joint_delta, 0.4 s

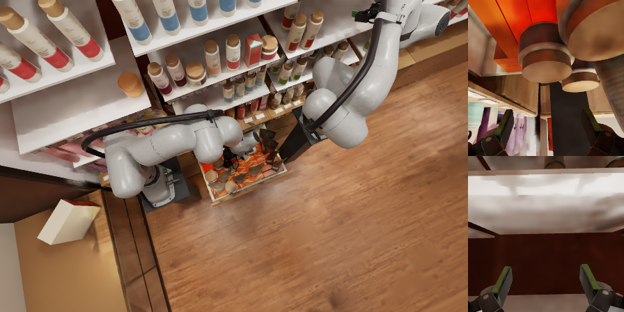R joints -55 -75 -17 -173 41 122 102, 246 -680 393, 85 0 -53, -1 100 -1, 91. L joints -95 67 5 -103 -2 125 8, 17 128 -226, 6 70 -71, -100 8 0, 90. Camera -318 148 1120, 23 -9 -97, -38 -92 -1

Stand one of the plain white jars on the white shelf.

L500527498527499506499501
